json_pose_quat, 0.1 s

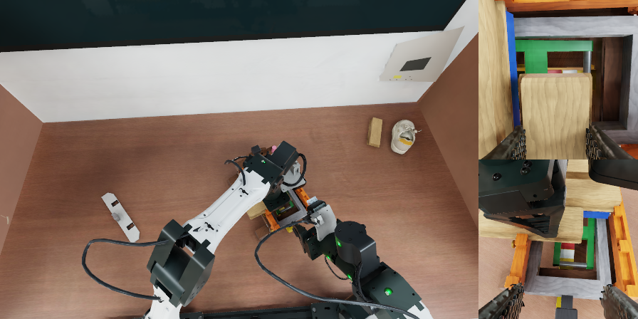R 231 -138 189, 73 36 -58, 44 -90 0, 50. L 321 -77 136, 9 -24 -97, -92 -38 1, 38. Camera 57 43 865, 48 -3 -88, -7 -100 -1
{"right": {"position": [0.231, -0.138, 0.189], "rotation": [0.104, -0.865, -0.199, -0.449], "gripper": 0.050}, "left": {"position": [0.321, -0.077, 0.136], "rotation": [0.075, 0.825, -0.550, 0.107], "gripper": 0.038}}

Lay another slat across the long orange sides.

{"right": {"position": [0.231, -0.137, 0.189], "rotation": [0.105, -0.865, -0.199, -0.449]}, "left": {"position": [0.329, -0.095, 0.141], "rotation": [0.078, 0.822, -0.551, 0.118], "gripper": 0.000}}
